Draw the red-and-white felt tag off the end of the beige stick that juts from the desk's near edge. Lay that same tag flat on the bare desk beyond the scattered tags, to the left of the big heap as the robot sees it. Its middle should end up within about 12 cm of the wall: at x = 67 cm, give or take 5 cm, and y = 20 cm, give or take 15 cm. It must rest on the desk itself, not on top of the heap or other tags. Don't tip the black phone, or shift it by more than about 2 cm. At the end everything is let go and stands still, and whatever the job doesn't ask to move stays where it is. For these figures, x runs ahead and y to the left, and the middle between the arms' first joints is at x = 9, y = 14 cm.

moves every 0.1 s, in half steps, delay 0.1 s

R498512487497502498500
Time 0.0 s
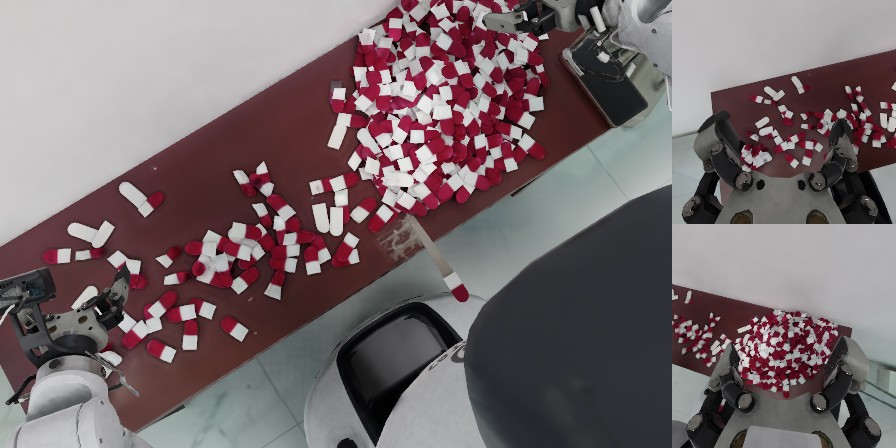C580 R554680362437558552565502576121e644680281 L409706269474559577594499533120e478699168

R498526476493502496500
R496548453486502492487
R496562441483504490487
R490578424479504488479e521490480
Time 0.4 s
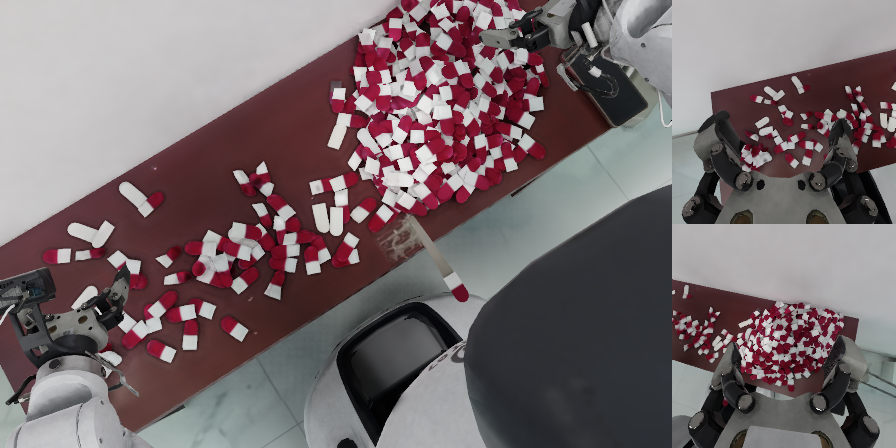C580 R554686357441564550567504574113e645680279 L409706269474559577594499533120e478699168

R491590413475506487486e524484484
R493596407473504484479
R492596404473504484486
R490592403474504485479
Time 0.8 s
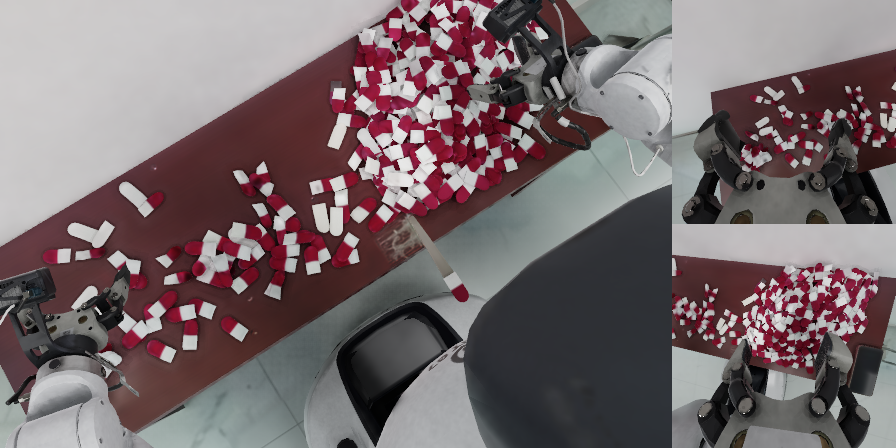C580 R552704340450576540572511569088e648679276 L409706269474559577594499533120e478699168

R491590402473506484486e507486509
R491588399472506485492e502486515
R491582399474504485500
R490578396479502488492
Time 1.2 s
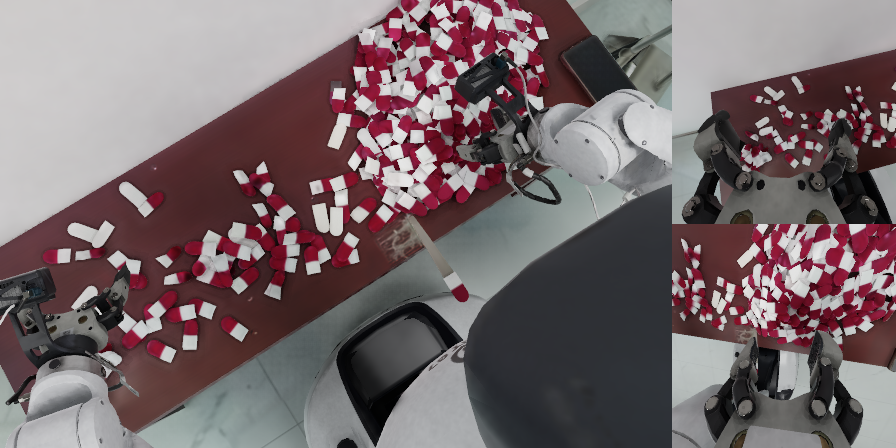C580 R551722321461588527577515562072e648678277 L409706269474559577594499533120e478699168

R487574394482502491492
R488572388484502492486
R488570383484502492490
R488564383484502492486
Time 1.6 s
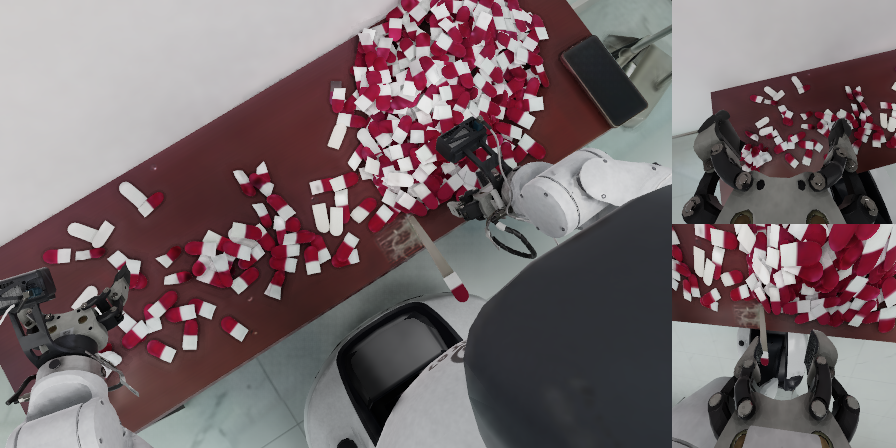C580 R549737301468593518580517558059e646682274 L409706269474559577594499533120e478699168

R489560386485502493491
R490550403487502495494
R494542417487500495500e483532448
R496530444491500495500e485528447
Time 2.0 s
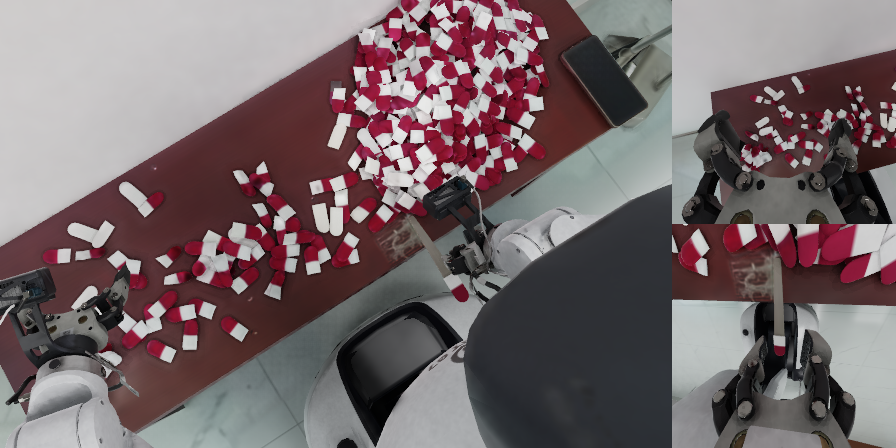C580 R548748281473596510582518555047e642688267 L409706269474559577594499533120e478699168

R497522454492502498500
R497510477
R501504491
hold
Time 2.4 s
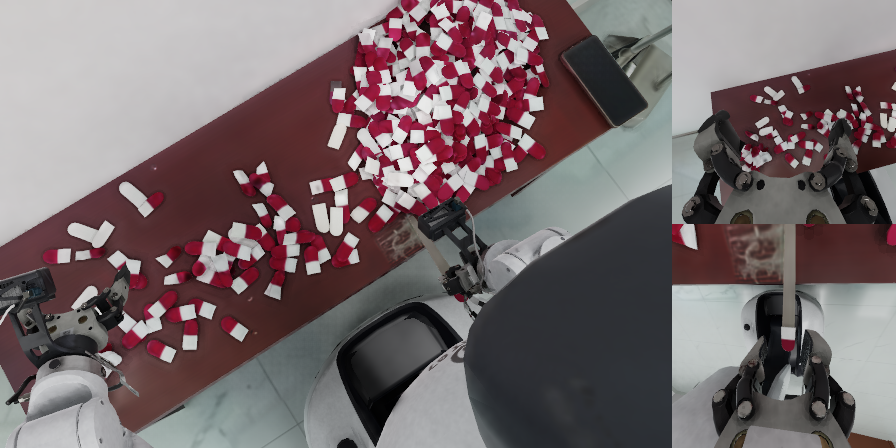C580 R547751274474596506582519554047e641691261 L409706269474559577594499533120e478699168

hold
R504514493
R507528488
R511540481
R512544479e501506433
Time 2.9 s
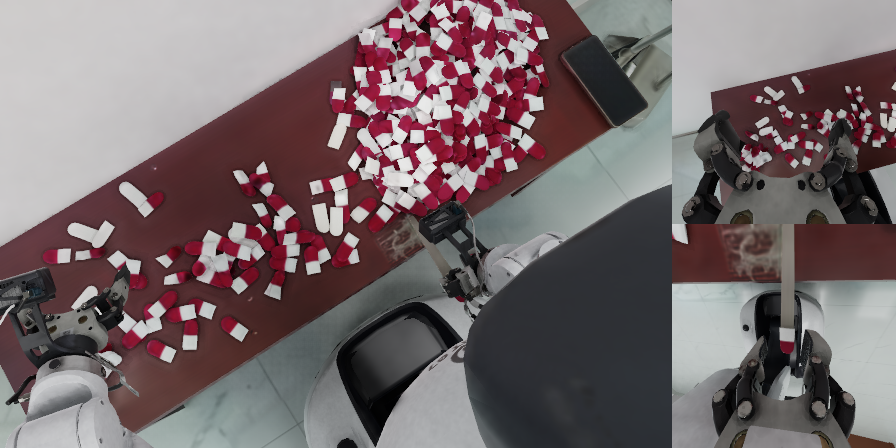C580 R548755273474596507582518554047e641691258 L409706269474559577594499533120e478699168

R511536481498502499493e497506428
R511526481497504498493
R507514492498502499473
R501508498500500500476e493502468
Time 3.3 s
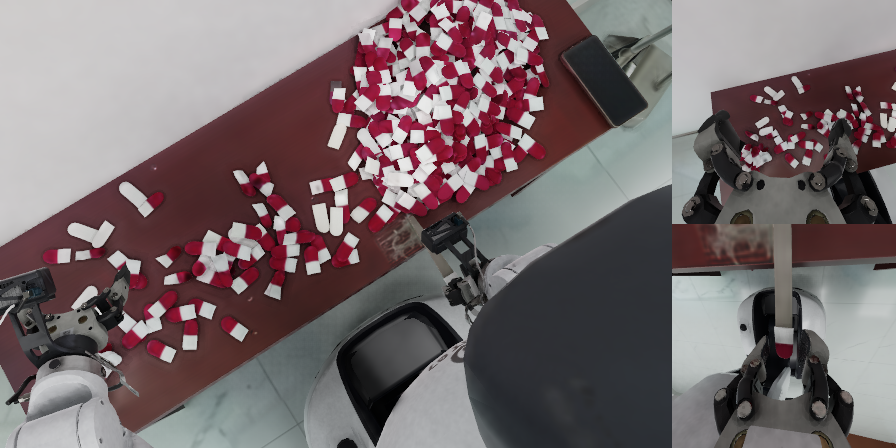C580 R550761270474596507583518553037e641692248 L409706269474559577594499533120e478699168

R500502500500500500485e494504471
R504504498498502499491
R504504498498500499492
R502502497500500500492
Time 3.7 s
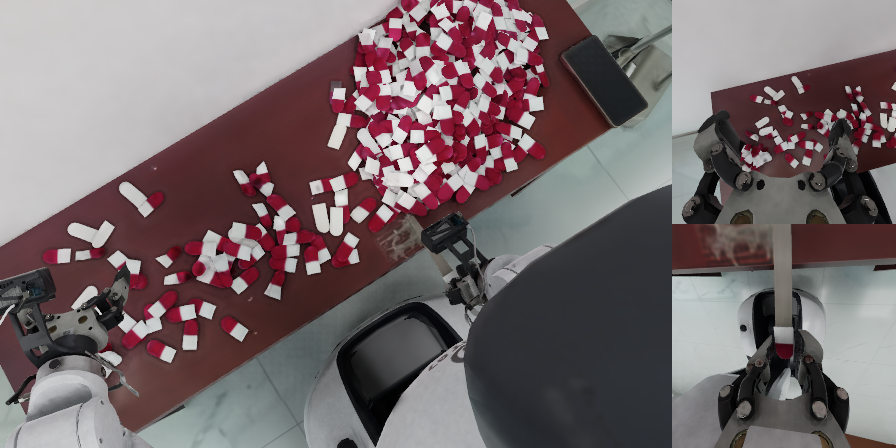C580 R549761270474596507582519553026e640692245 L409706269474559577594499533120e478699168

R502502497
R504502498
R502502497
R502502497
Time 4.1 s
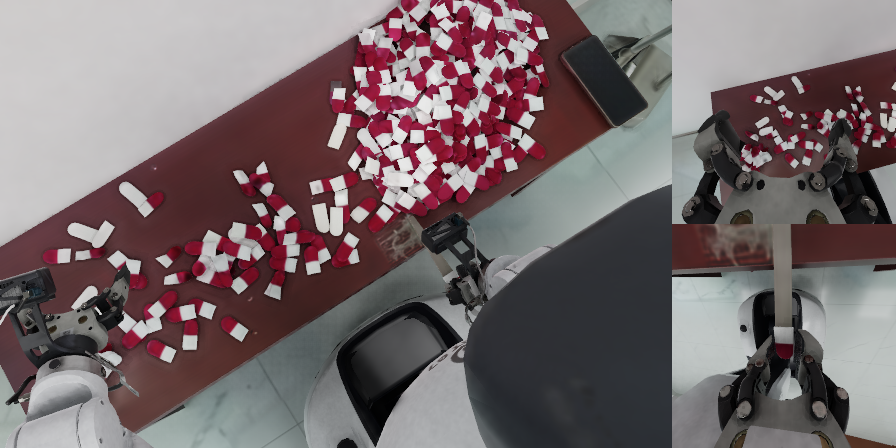C580 R549761270473596507582519553026e641692245 L409706269474559577594499533120e478699168

R505502491
R508502486
R513504478
R518504474e508488460
R521502468e507484450
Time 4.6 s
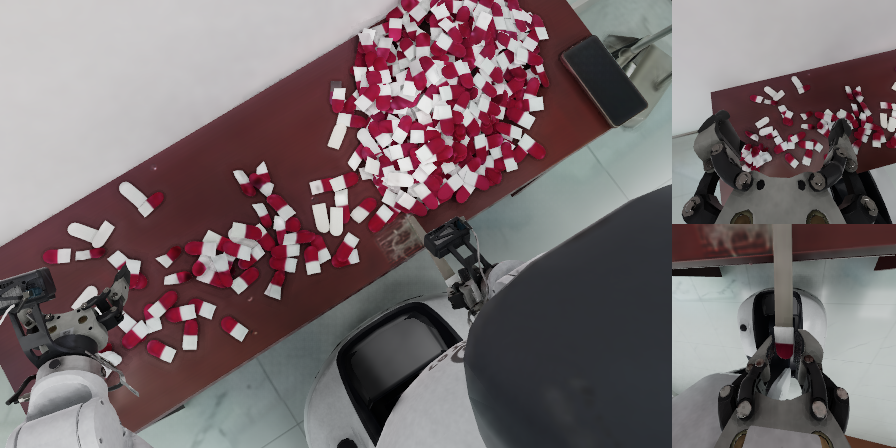C580 R551761268473596508582519554026e642691242 L409706269474559577594499533120e478699168

R522502464
R516500473
R512500479
R506496490e499492471
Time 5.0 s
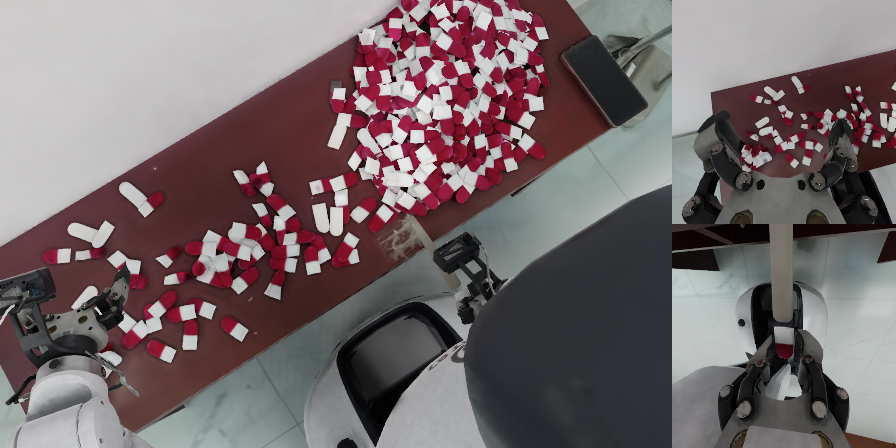C580 R554762262474596507583519553026e644688235 L409706269474559577594499533120e478699168

R503494495e495496469
R499494497
hold
R499496502
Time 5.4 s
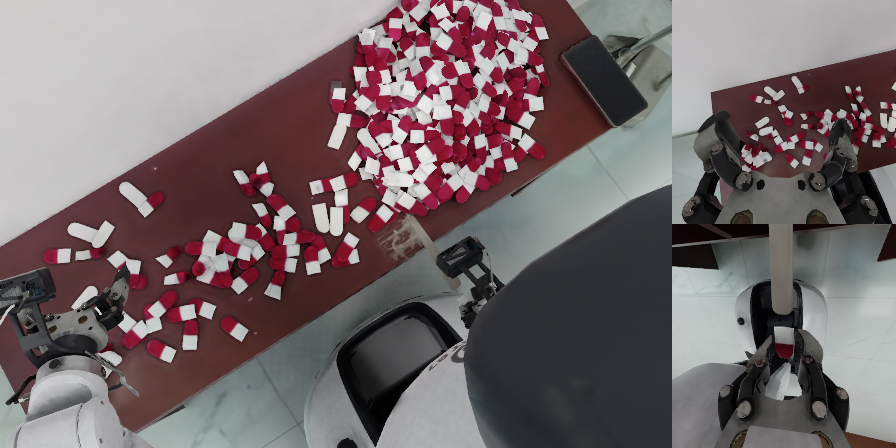C580 R555762261474596507582518553026e644686231 L409706269474559577594499533120e478699168

R498496503
R498498503
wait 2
R496482502
R495466504
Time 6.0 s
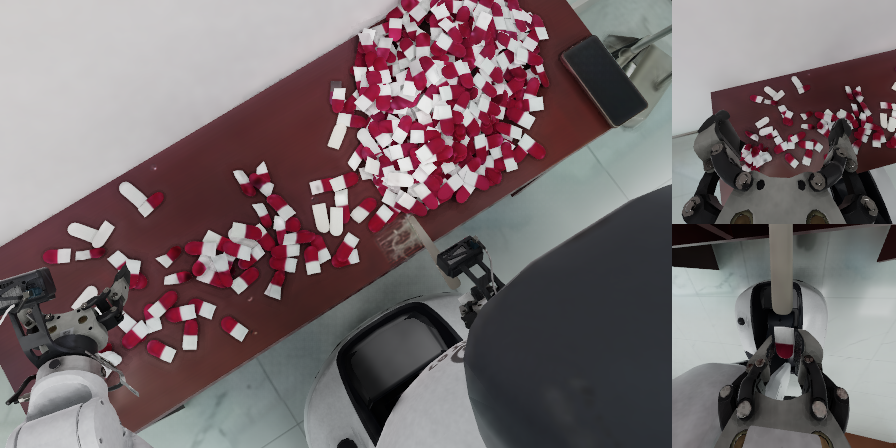C580 R555761261474596507583518553026e644687232 L409706269474559577594499533120e478699168

R473460526505500503490
R453460544510502506490e462534505
R423458566515502509490e437552509
R408460575516502512490
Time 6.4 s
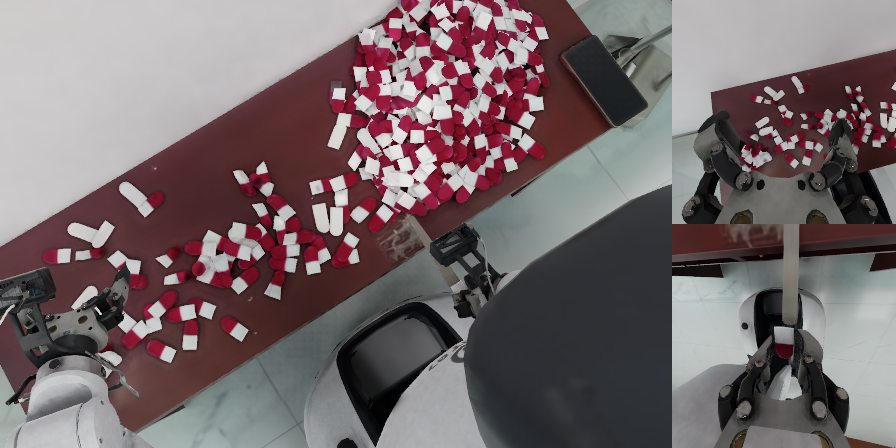C580 R549754267472595511583518554026e639691233 L409706269474559577594499533120e478699168

R398466588518502513490
R400470589517502510490
R399478591514502504490
R396484592512500500490e380542552
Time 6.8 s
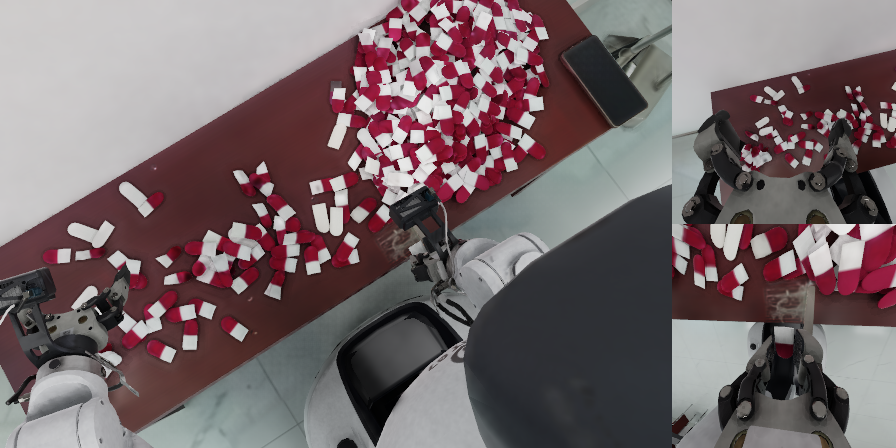C580 R530747284467592522582517554026e622701240 L409706269474559577594499533120e478699168

R395488593512500500490e378530552
R396490592509502501490
R398494593510502499490
R399494594511500497490
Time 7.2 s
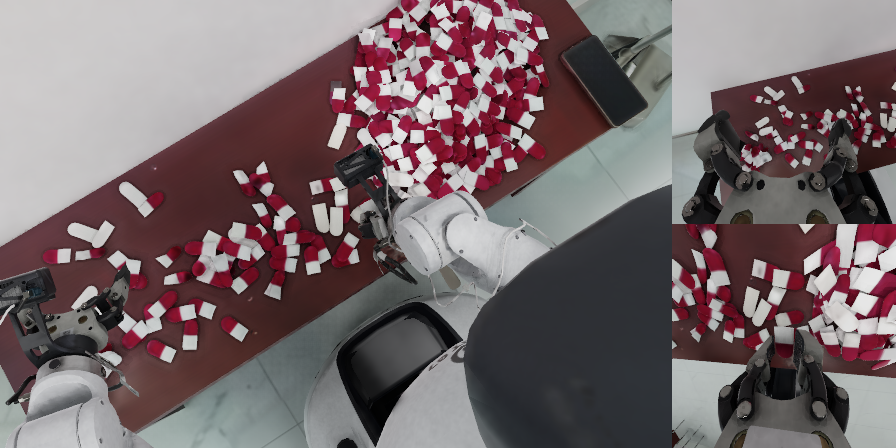C580 R510746301467590529583513555026e599707251 L409706269474559577594499533120e478699168

R401492592511500497490
R398492593510500499490
R398494593508500498490
R401494592509500496490
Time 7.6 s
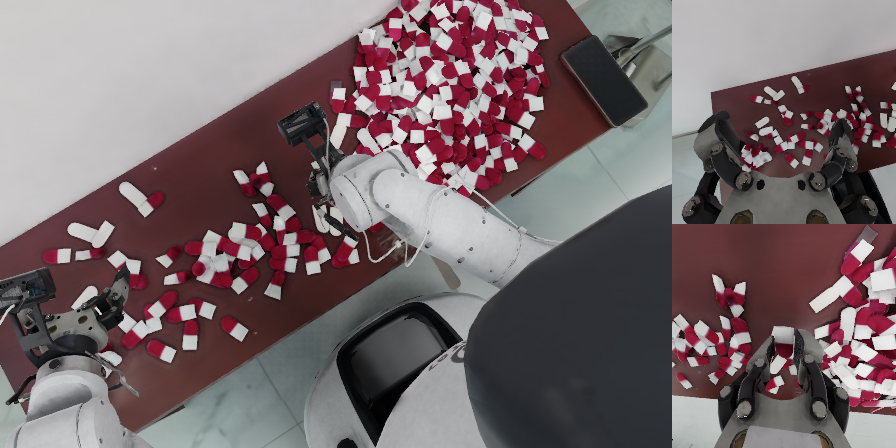C580 R490745320469588535583507556026e578703263 L409706269474559577594499533120e478699168

R412514580507500497490
R424536569
R450548549
R465544535
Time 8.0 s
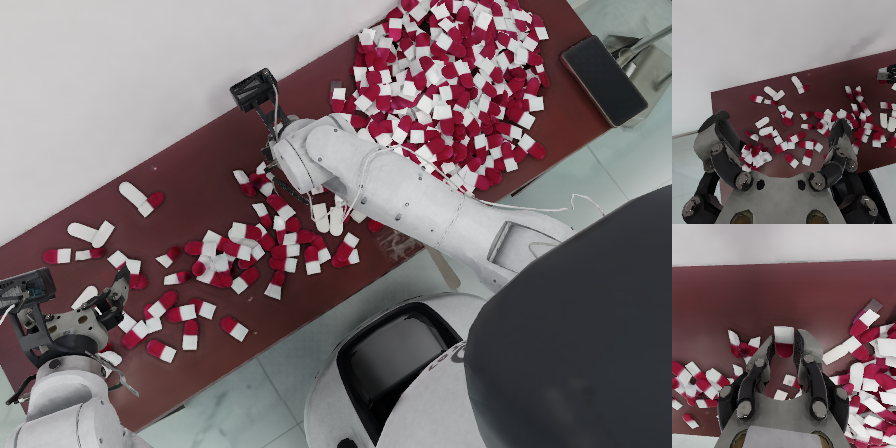C580 R473750335470587538583504556026e561694272 L409706269474559577594499533120e478699168

R480536518
R490526508
R496518502e500492516
R499516502e504496516
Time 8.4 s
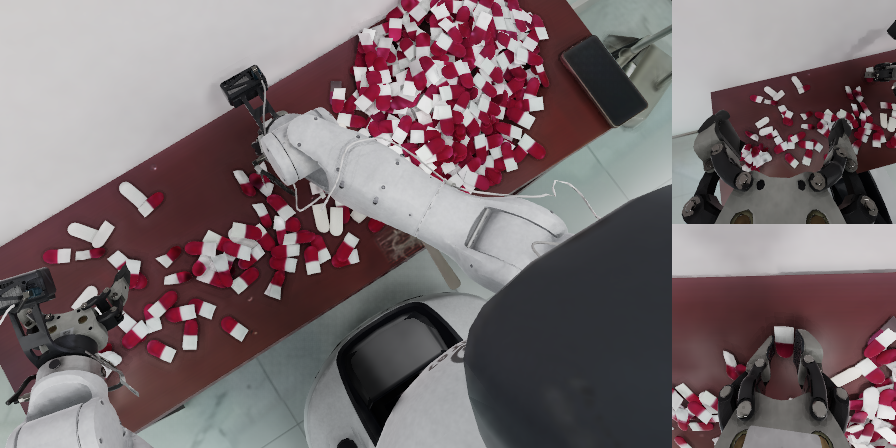C580 R469757338470588538583505556026e555688275 L409706269474559577594499533120e478699168

R505508508
R509506505
R510506503
R510506503
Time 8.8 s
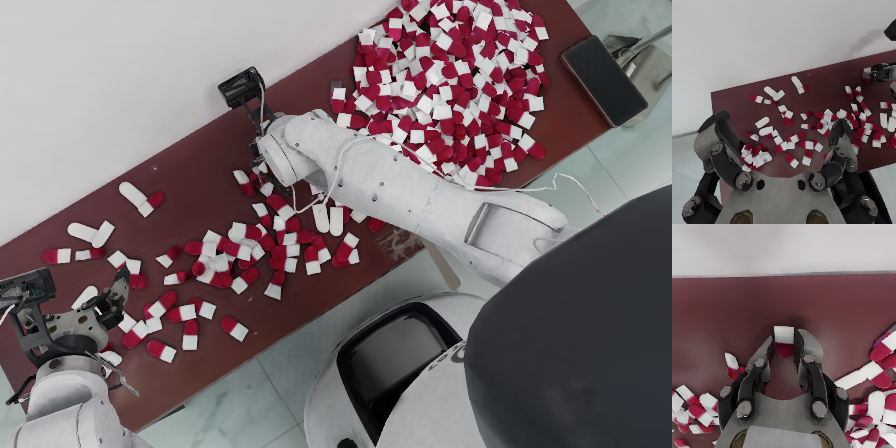C580 R468757338469587538583505556026e555688277 L409706269474559577594499533120e478699168

R508506502
R506506501
R506506501
R506506501
R506504501501502498519
R506504501501502498519
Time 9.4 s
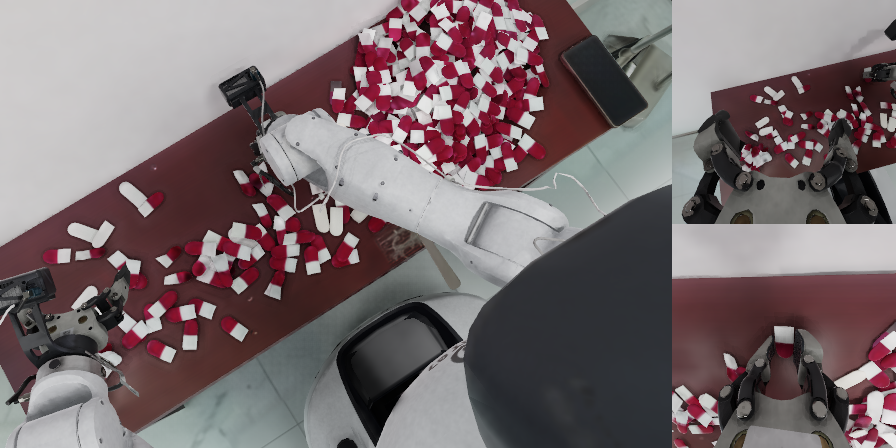C580 R469757338470587538583504556028e555688277 L409706269474559577594499533120e478699168

R503494499500500500514
R503484499
R509460496
R517440491
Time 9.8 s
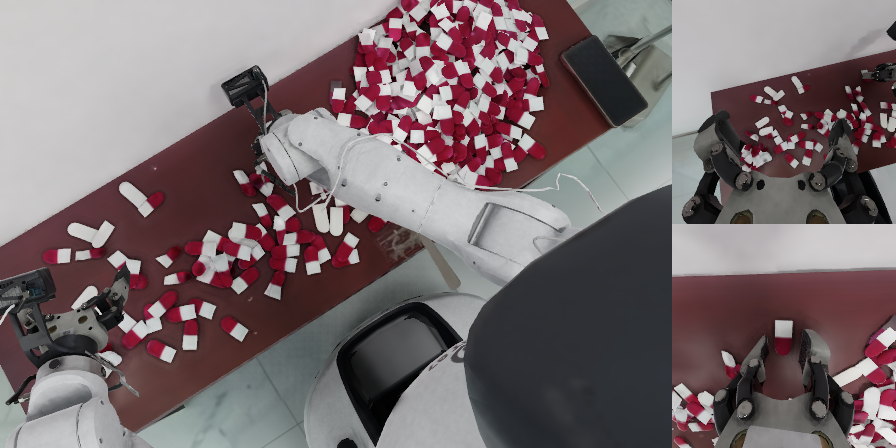C580 R470756338471588538583504555043e558689277 L409706269474559577594499533120e478699168

R542422488504500509500e578544507
R568414485504500516500e607554504
R578420484506500517500
R570424481504500516500
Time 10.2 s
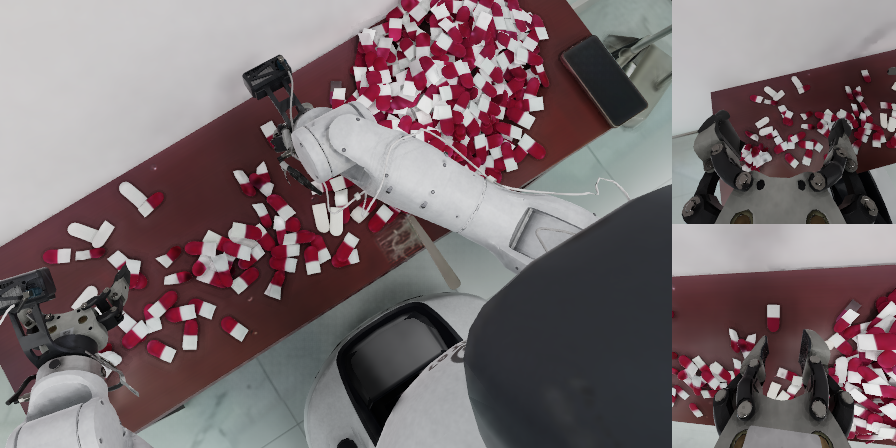C580 R480741335465585539583509555043e571697278 L409706269474559577594499533120e478699168

R550444486503500511500
R536460494502502508500
R516478496
R505490499
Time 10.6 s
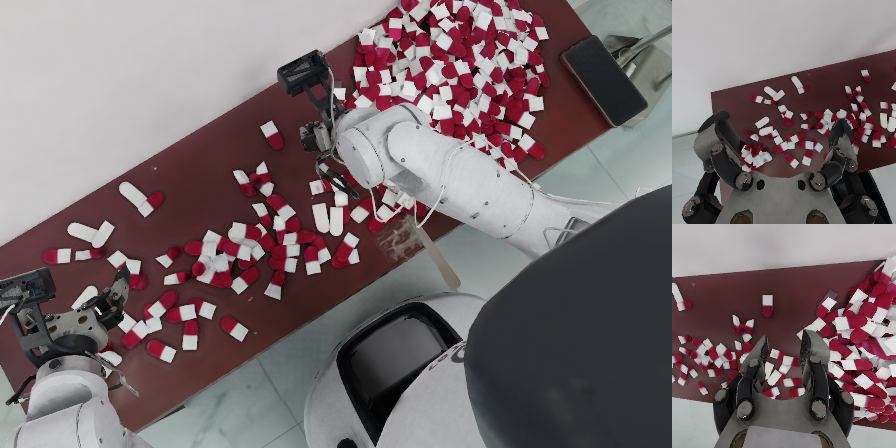C580 R490731333460582540582513555043e583701276 L409706269474559577594499533120e478699168

R498496499
R498496499
R500496500
R500496500
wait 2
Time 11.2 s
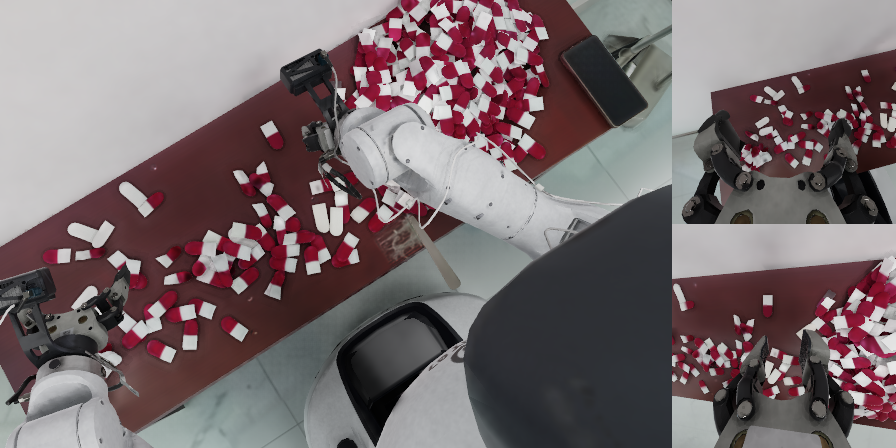C580 R490730333459582540582514555043e584701276 L409706269474559577594499533120e478699168

hold
hold
hold
hold
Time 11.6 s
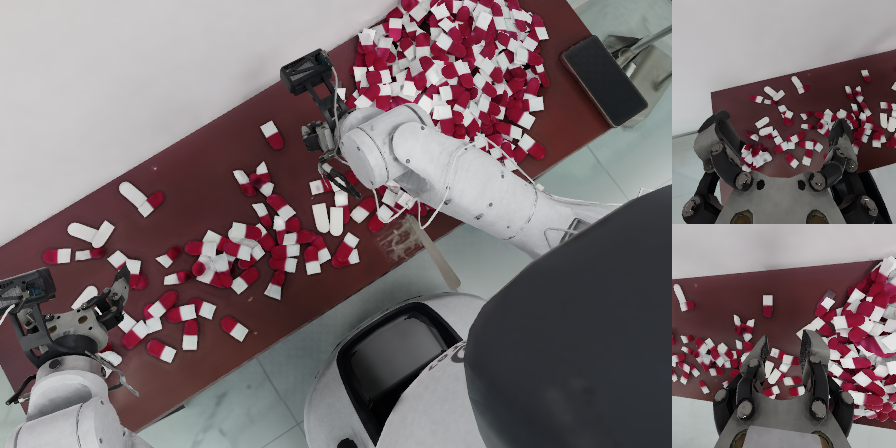C580 R490730333459582540582514555043e584701276 L409706269474559577594499533120e478699168

hold
hold
hold
hold
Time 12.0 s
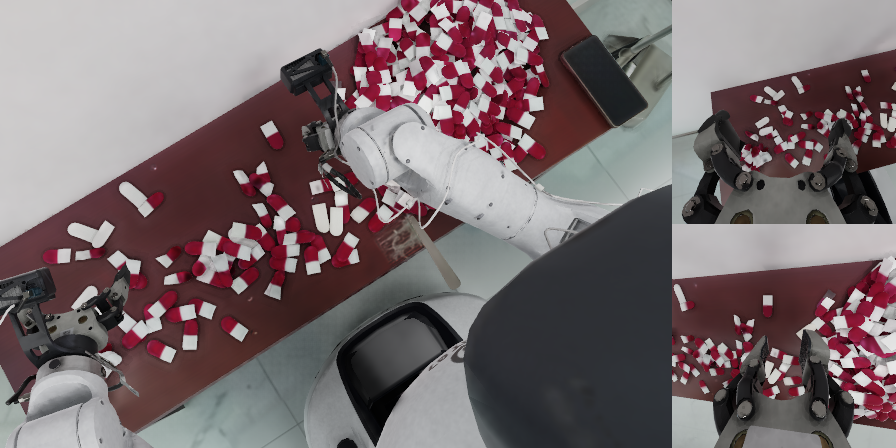C580 R490730333459582540582514555043e584701276 L409706269474559577594499533120e478699168

hold
hold
hold
hold
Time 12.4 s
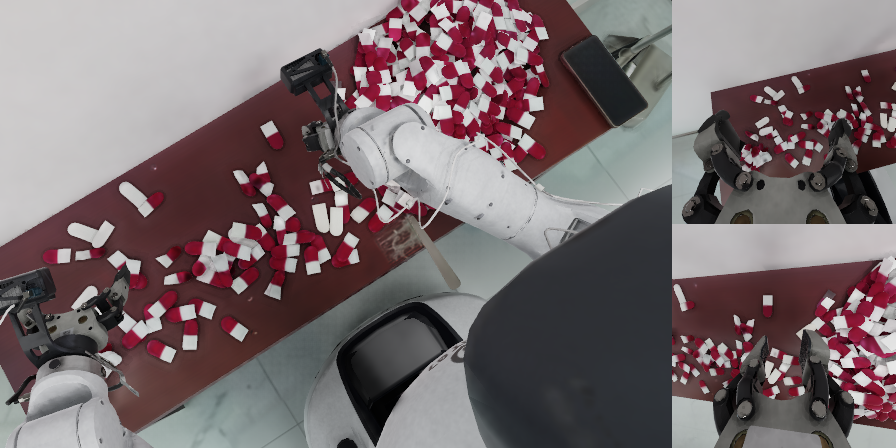C580 R490730333459582540582514555043e584701276 L409706269474559577594499533120e478699168

done
